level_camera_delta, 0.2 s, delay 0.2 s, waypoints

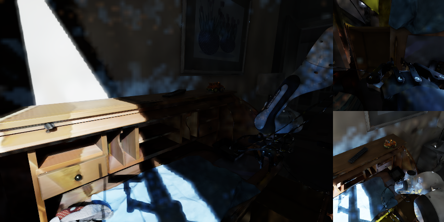R 505 466 746, 1 100 0, -65 0 76, 34. Camera 722, 0 22 98, 100 1 0

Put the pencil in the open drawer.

R498526500500499501501
